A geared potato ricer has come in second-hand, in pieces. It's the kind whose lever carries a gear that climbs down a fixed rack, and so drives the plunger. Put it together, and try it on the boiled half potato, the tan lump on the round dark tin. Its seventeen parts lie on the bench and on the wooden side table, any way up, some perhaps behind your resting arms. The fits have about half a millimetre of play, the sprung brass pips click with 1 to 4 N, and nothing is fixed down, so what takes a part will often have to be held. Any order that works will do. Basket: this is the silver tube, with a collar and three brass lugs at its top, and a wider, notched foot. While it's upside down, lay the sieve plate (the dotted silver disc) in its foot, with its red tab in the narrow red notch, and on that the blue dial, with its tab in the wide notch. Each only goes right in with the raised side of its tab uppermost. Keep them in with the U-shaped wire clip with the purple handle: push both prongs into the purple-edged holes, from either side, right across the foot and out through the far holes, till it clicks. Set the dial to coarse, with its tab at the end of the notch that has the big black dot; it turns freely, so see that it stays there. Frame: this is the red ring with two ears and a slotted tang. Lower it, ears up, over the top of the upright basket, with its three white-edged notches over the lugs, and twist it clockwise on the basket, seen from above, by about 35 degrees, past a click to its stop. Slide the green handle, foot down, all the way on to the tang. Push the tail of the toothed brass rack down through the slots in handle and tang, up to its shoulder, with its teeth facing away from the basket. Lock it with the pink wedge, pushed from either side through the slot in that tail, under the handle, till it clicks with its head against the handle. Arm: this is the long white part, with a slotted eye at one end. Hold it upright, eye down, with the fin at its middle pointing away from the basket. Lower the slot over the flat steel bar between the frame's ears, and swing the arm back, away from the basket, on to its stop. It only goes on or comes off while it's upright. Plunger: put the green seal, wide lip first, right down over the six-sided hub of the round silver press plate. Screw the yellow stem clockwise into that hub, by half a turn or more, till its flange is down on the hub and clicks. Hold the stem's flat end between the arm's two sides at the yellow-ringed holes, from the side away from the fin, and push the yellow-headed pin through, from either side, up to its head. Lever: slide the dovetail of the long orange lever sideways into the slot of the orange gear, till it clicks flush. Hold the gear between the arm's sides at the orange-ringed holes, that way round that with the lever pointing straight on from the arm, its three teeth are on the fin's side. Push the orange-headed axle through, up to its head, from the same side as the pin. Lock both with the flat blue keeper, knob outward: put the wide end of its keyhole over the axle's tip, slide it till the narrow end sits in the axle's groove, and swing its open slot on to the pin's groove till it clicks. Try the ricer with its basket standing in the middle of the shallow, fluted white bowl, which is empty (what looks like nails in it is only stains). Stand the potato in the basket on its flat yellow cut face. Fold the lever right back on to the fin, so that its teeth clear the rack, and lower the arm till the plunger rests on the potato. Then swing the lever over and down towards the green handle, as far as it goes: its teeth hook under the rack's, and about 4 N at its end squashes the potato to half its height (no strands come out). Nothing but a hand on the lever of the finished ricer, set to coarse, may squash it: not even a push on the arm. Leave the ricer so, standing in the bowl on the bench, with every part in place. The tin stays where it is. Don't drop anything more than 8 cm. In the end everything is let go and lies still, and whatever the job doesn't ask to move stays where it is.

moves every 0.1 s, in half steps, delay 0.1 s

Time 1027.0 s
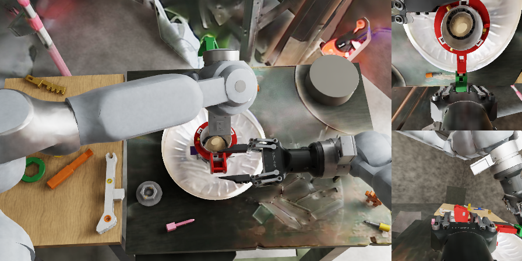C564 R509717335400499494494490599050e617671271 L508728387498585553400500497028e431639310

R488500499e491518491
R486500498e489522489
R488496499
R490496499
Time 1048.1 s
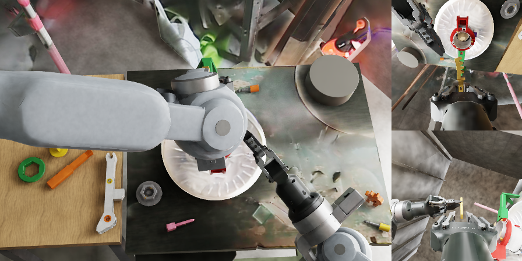C564 R517693347438471572509590544029e621689227 L505689364505576564401514491014e419596304

R485502514 L500496502
R487502510498502502500 L500496504
R489502509 L500496504
R489502507 L500496502
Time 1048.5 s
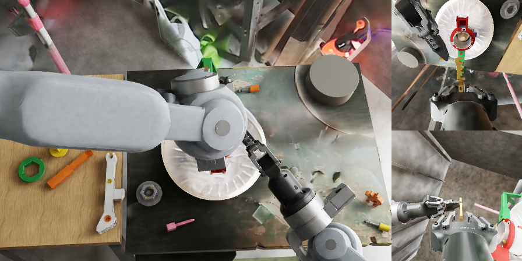C564 R514693349439470573508590543029e618691229 L505689364505576564401514492014e419596304

R491502507498502502500 L500496502
R491502507 L500496504
R493502505 L500496504
R496504502 L500496502
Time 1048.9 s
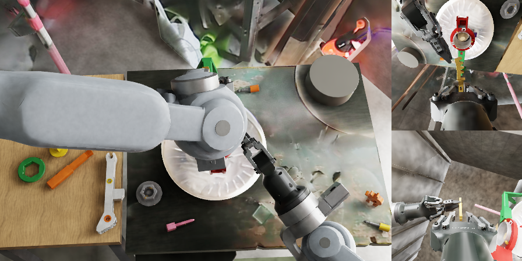C564 R513693350440470574507590542029e617692230 L505689364505576564401514492014e419596304

L500496502
L500496504
L500496504
L500496502
L500496502
L500496504
L500496504
L500496502
L500496502
L500496504
L500496504
L500496502
R489494511 L500496502
R482492520500502498500 L500496504
R482490518 L500496504
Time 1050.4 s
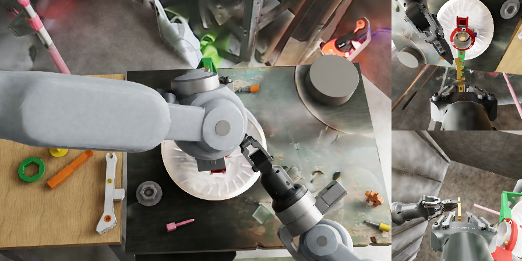C564 R511692352440471575508591542028e616693231 L505689364505576564401514492014e419596304

R487492514 L500496502
R489494511 L500496502
R489494511 L500496504
R489496509 L500496504
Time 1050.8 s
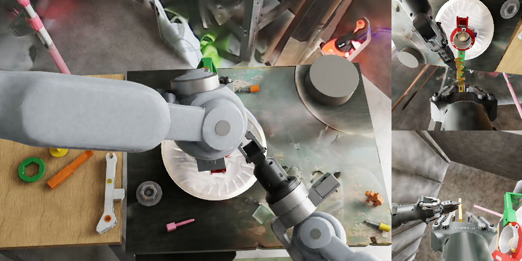C564 R509691355440471575509590542028e613694234 L505689364505576564401514492014e419596304

R491498507 L500496502
R491498507 L500496502
R493498505 L500496504
R495498505 L500496504
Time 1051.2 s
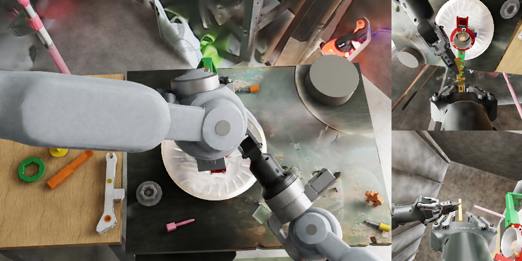C564 R508690357440471575509590542028e612694235 L505689364505576564401514492014e419596304

R495500505 L500496502
R494500503 L500496502
L500496504
R498500498500500498472 L500496504
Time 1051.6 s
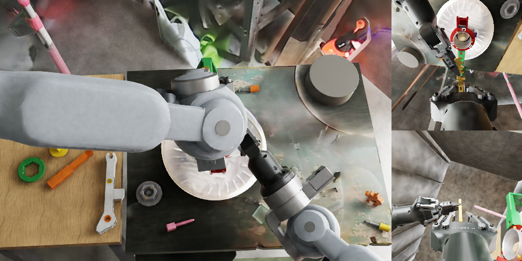C564 R507690357440471575509590542028e612694236 L505689364505576564401514492014e419596304

R500500498500500498472 L500496502
R500498498502498500482 L500496502
R500500498500498500493 L500496504
R500500500500500500493 L500496504
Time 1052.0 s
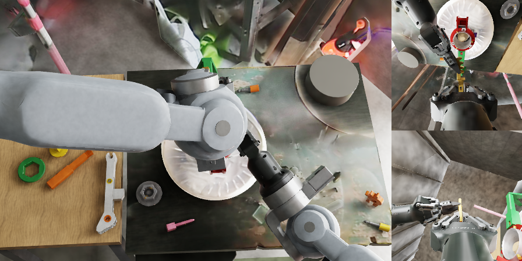C564 R507690357440471575509590542008e612694236 L505689364505576564401514492014e419595304

R500500500500500500493 L500496504
R502500498 L500496504
R502500498 L500496504
R500498498 L500496504
L498496502
L498496502
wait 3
L500498502500500500514
L500498502500500500511
L500498502500500500509
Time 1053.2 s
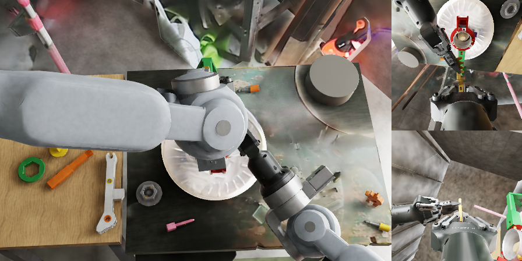C564 R507690357440472575509590542008e612694236 L505688365505576565401514491022e420595304

L500504498
L500504498
L500504496
L500504496
L498488484
L497474472
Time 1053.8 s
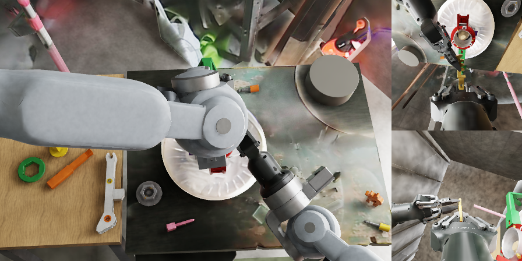C564 R507690357440471575509590542008e612694236 L504687364505576565401514491024e418594302

L494454462497500494500
L489446457497500488500
L480462480493498477500
L474486499488498467500
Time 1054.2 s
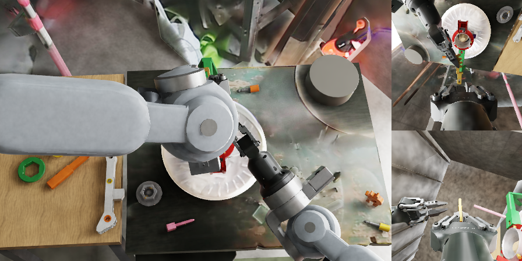C564 R507690357440471575509590542008e613694236 L502678358512577563403523490024e409594296

R510500501504506485493 L459504513486496463500
R518500500511510471493 L459512515486496465500
R524496501512512466493 L456522517484496466500
R524498499512512466493 L454528521484496466500
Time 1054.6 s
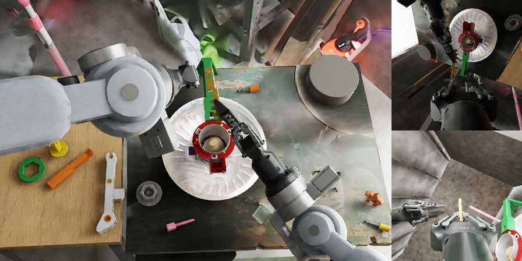C564 R510691357440477577527585546008e616691236 L495679361531578555412546485024e392603283

R522496497512512464493 L450538524482494468500
R522498497512510464493 L452546522480496468500
R522494499512508466493e523482493 L452554522478496468500
R522498501512508466493e521484492 L450558524476494469500
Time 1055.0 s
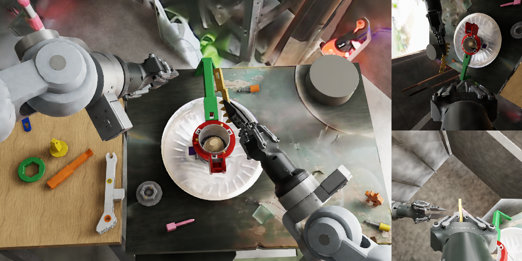C564 R514691357440486579551570551008e623686236 L487687365549575545426563476024e383611274

R524496501512510464493 L456560521476496471500
R522498499512508464493 L454562521476494471500
R518496498512506464493 L467542514486496484500
R520500500510506465493 L481520508496496496500
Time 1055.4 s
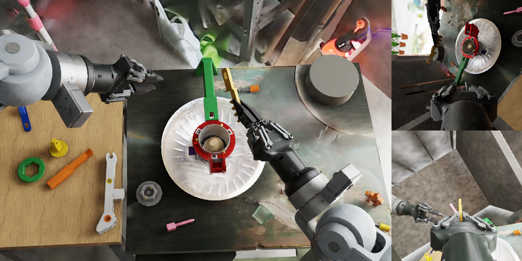C564 R518691357443494582570549552008e628682236 L479698368561570536439571465024e381615271

R520498500510504465493
R518498500510504463493
R516498500512502462493e514484496 L504500498
R514496498512502464493e512488497 L504500498
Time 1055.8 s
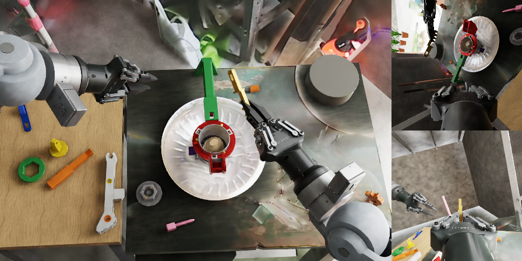C564 R521691357444504583581524554008e632677237 L479697369561570536439571465024e381615271

R521498504510504465493
R518496502510502465493
R514496500510500465493
R512498501510498463493
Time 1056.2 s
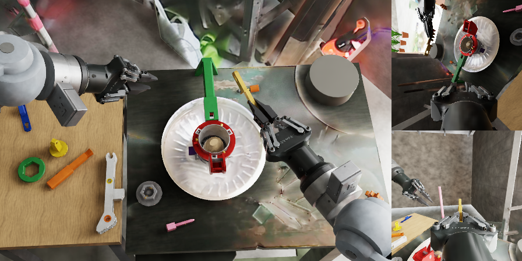C564 R525691357447512584584498554008e635673237 L479697369561570536439571465024e381615271

R512498501510498463493
R512496503510498463493e507488507
R510498501508498463493e505490507
R508496503510496465493
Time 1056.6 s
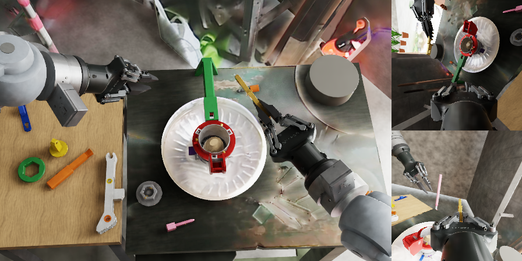C564 R527692357450522584579472554008e637669240 L479697369561570536439571465024e381615271

R506494503510494465493
R506502501508494463493
R504498504508494463493
R504498502508494463493
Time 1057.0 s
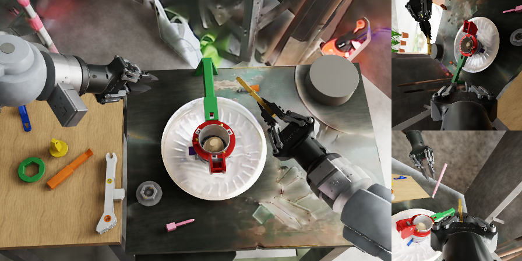C564 R529693358454530583566448555008e638666244 L479697369561570536439571465024e381615271

R502498502508492465493
R500500502506490465493
R500500504506490463493
R498496504508490463493
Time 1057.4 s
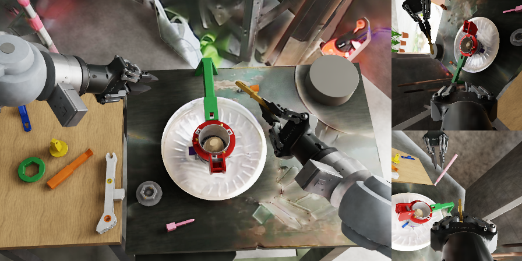C564 R530693358458538582546431556008e639660250 L479697369561570536439571465024e381615271

R494498503506488465493
R492500503506488465493
R493498505506488463493
R497500506506488461493e477268634
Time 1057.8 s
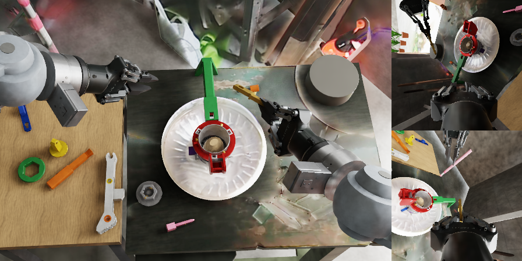C564 R527694358460545580525422557008e637644262 L479697369561570536439571465024e381615271

R505500509509486453493e452268622
R511500511508484451493e431292597
R506496513507482455493
R495498513506482461493
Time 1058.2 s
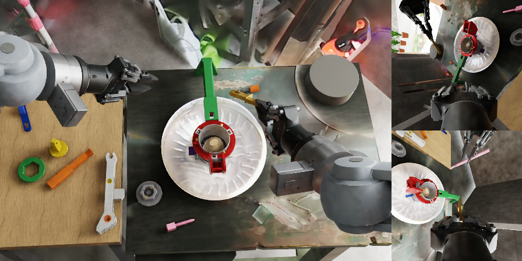C564 R527695358466554577494417555008e628609281 L479697369561570536439571465024e381615271

R493500511504484463493e414388542
R493500509504482463493e409394535
R489498509504480463493
R489500511504482463493
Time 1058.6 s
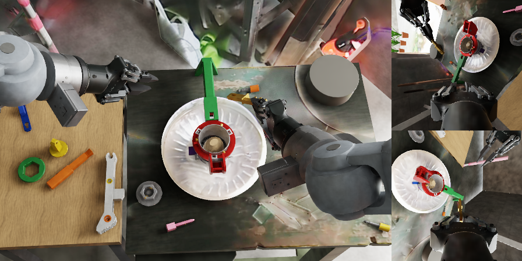C564 R525696359471561574466422552008e612589288 L479697369561570536439571465024e381615271

R485500512504482465493
R485500512502480466493e398424508
R485500510500478466493e396426502
R485496514502478466493
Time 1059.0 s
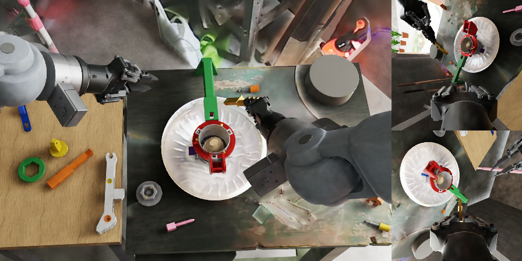C564 R522697359476568570441433545008e595577290 L479697369561570536439571465024e381615271

R485500514500478468493
R481500512500478468493
R482498514500478468493
R479500510499476470493e462494502
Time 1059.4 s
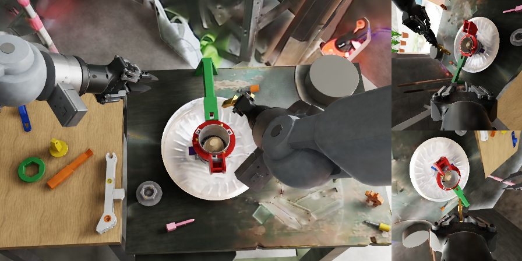C564 R519698360482574565420450534008e580569289 L479697369561570536439571465024e381615271

R481498512499476470493e480504504
R475500511497478472493
R471500509497476472493
R471500511497474472493e504526518
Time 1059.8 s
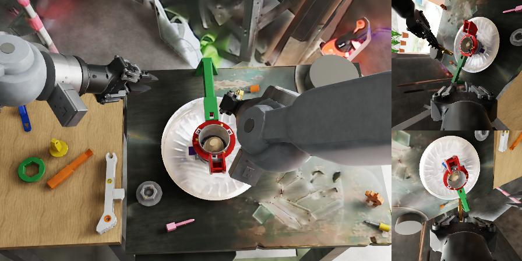C564 R516698361489578561406471520008e574569290 L479697369561570536439571465024e381615271

R471502509495474474493e511534523
R469504508493476477493
R471506509493476477493
R471510509495476476493e507548529
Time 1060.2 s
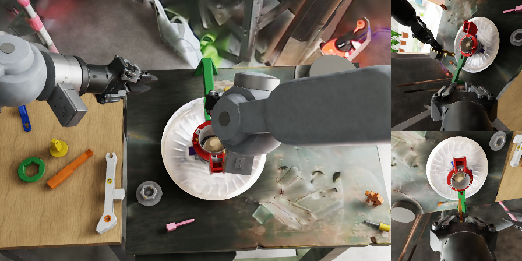C564 R511700362494583556400491502008e574574294 L479697369561570536439571465024e381615271

R479508507496486486493e519548526
R486514502
R494514503
R496516502e526542517
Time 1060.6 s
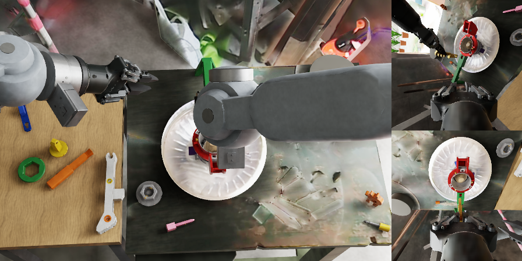C564 R509702363496584554400498496008e576581298 L479697369561570536439571465024e381615271

R496514504e537552520
R494516499
R494512499
R496510502500498500493e523542511
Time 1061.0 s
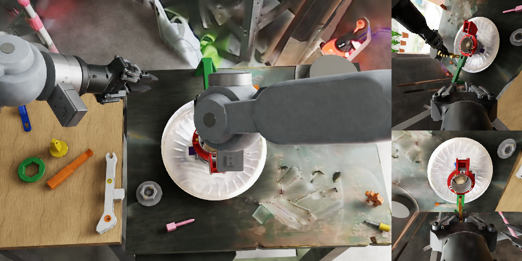C564 R509705363496584554400498496008e581588300 L479697369561570536439571465024e381615271

R496508504e532550512
R496510498
R494502501
hold
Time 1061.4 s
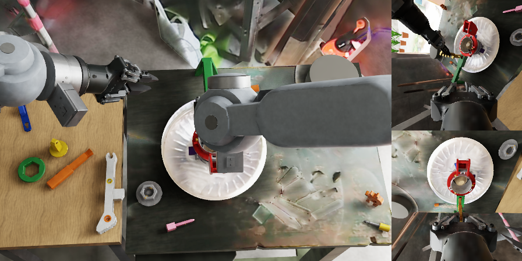C564 R509706363496584554400498495008e584593302 L479697369561570536439571465024e381615271

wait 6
R498502502
R498506502496500498493
R496508504e511534509
R495506507496502498493e515544510
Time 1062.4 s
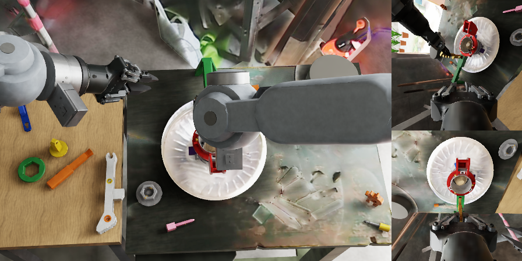C564 R508706364497585553400499495008e584595302 L479697369561570536439571465024e381615271

R496512500
R496510502
R500512500e515532504
R500512500e519540504
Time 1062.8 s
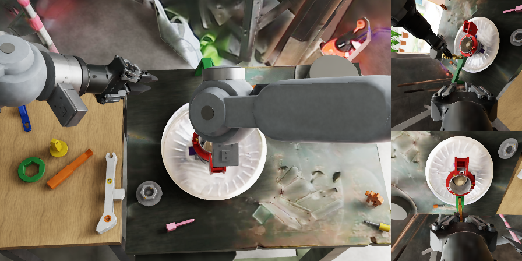C564 R508708365497585552400500495008e586601304 L479697369561570536439571465024e381615271

R500516496
R500516496
R500516500
R500520500e512540503
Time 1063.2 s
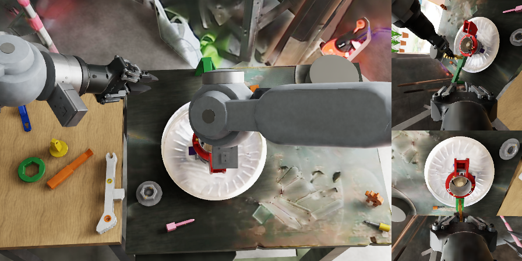C564 R508711364497586552400499496008e587607304 L479697369561570536439571465024e381615271

R500522500e514548502
R500522498
R500512498
R500512500
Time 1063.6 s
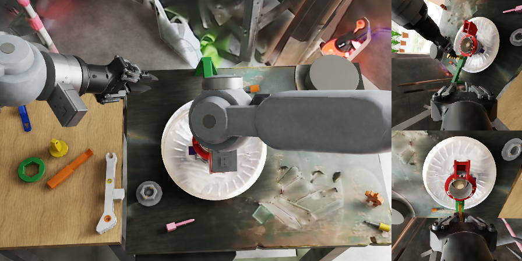C564 R508714365497586552400499496008e589613305 L479697369561570536439571465024e381615271

R500514500e510532499
R500516500e512538499
R500514498
R500512498
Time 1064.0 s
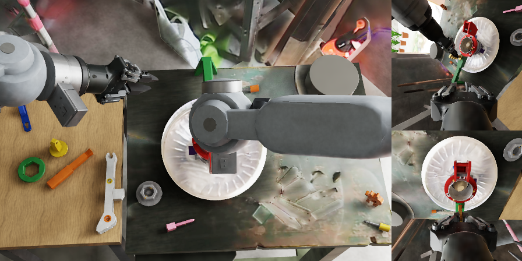C564 R508717365497586552400499496008e590618305 L479697369561570536439571465024e381615271

R500512498
R500510500e508528499
R500506500e510524497
R500504498
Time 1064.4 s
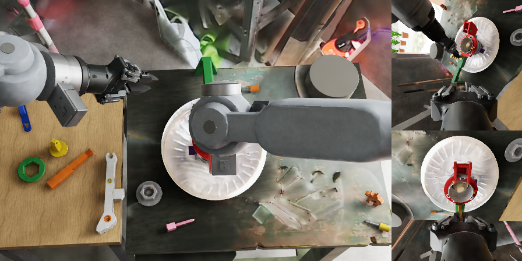C564 R508718365497586552400499496008e590620305 L479697369561570536439571465024e381615271

hold
hold
L500502482489490493500
L500504462480480484500
L498508450476478483500
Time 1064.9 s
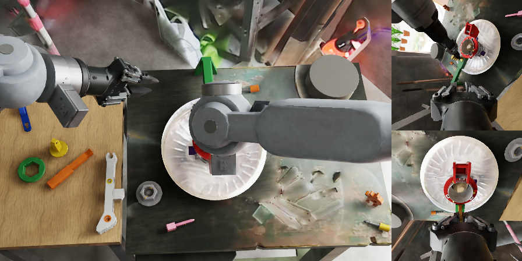C564 R508718365497586552400499496008e591621305 L480697365563569536446572455024e380616269

L500512444476478483500
L501516439476478481500
L500524434476478481500
L502528431474478483500
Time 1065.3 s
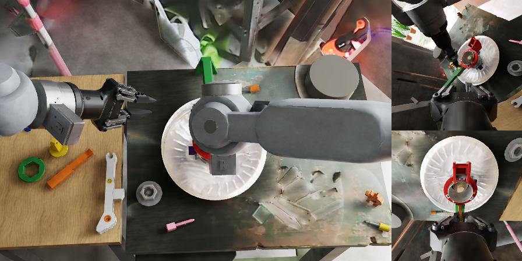C564 R508718365497586552400499496008e591621305 L480700354566567535465568436024e377618261

L502530427474478483500
L501518456485488490500
L501522456485488490500
L502526447480482486500
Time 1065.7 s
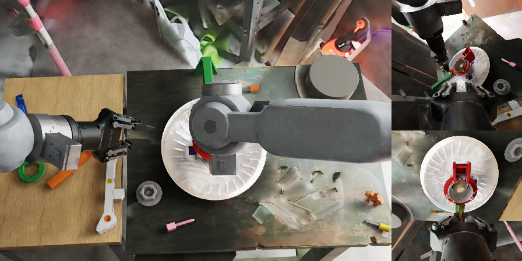C564 R508718365497586552400499496008e591621305 L480704344569565533480561423024e374620254

L498528452483486490500
L501528454485488490500
L500532448480484486500
L498534450482486488500
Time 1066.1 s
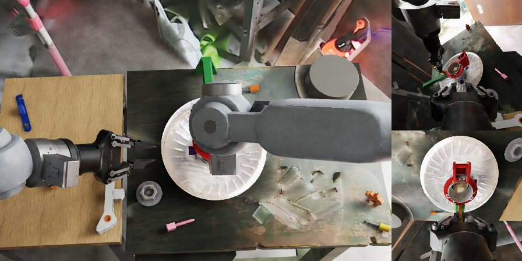C564 R508718365497586552400499496008e591621305 L480711333571563532494551414024e373621249

L499532454483486490505
L500538446478484486505
L499534454483488490500
L499534456482486488500
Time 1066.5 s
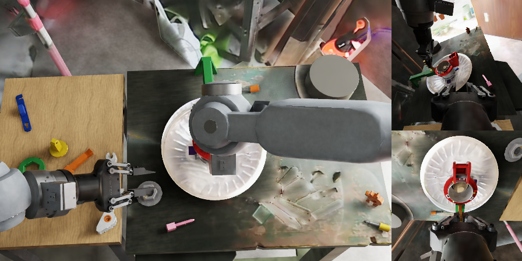C564 R508718365497586552400499496008e591621305 L480717324572562531506540408028e372621245

L500538452478482484500
L497538456481488490500
L498532466483490492500
L499530470483488490500
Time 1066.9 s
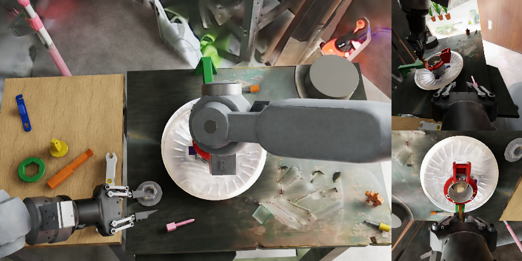C564 R508718365497586552400499496008e591621305 L481723317575559531518526405028e372621244

L496536466483488492500
L496522480489492493500
L498518484491494495500
L496518486491494495500
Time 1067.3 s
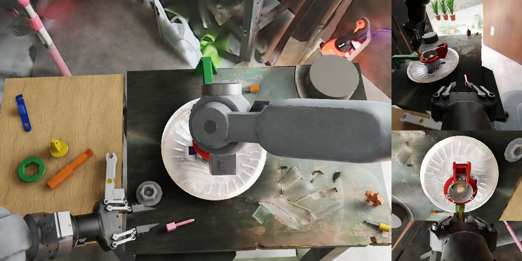C564 R508718365497586552400499496008e591621305 L480728311576558530525516405028e372622245

L498518484491494495500
L497516490494494497500
L497512492494496497500
L497510492494496497500
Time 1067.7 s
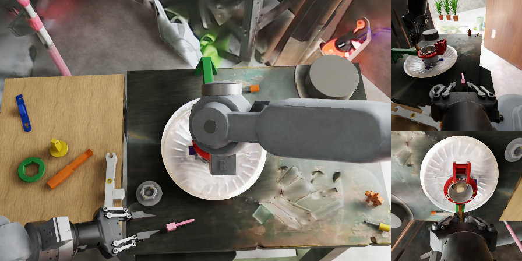C564 R508718365497586552400499496008e591621305 L481731309577557530529510405028e372622247

L497512492496496496500
L497512492496496496500
L497510492496496498500
L498506496
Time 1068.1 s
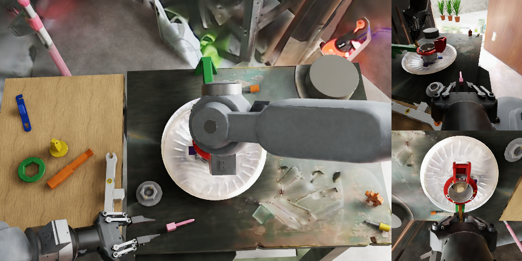C564 R508718365497586552400499496008e591621305 L480733307577556530532507405028e372622247

hold
hold
hold
L511512505
L521520508496500500500
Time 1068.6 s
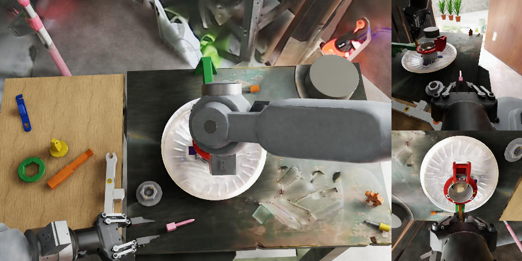C564 R508718365497586552400499496008e591621305 L481734307577556530532506406028e373623249

L517518506
L511518507
L511516507
L511512505
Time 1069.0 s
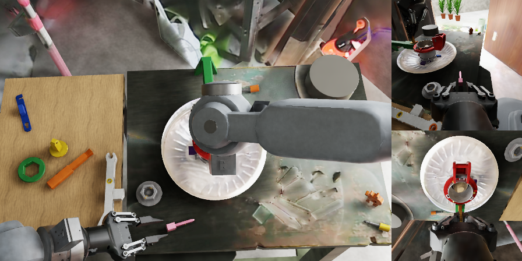C564 R508718365497586552400499496008e591621305 L485737309577557529532505405028e374625255

L505508505
L503508506
L505508505
L507508505
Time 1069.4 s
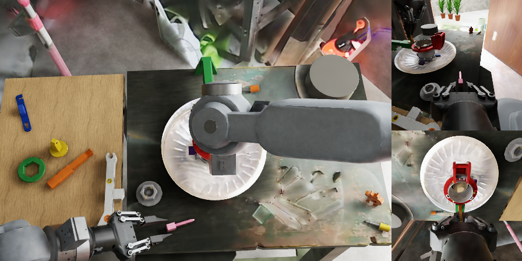C564 R508718365497586552400499496008e591621305 L487738309577557529532505405028e376626258

L506506503
L504504504
L504504504
L500504504
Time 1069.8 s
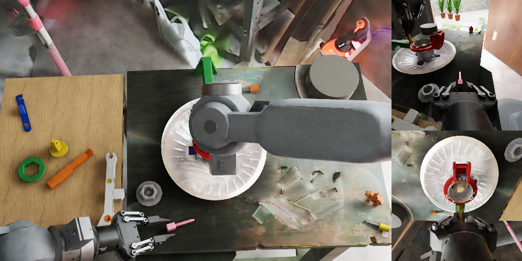C564 R508718365497586552400499496008e591621305 L488739309577557529532504405028e376626260

L498502504
L498500504500498500472
L500500502500498500472
L500500502500500500482
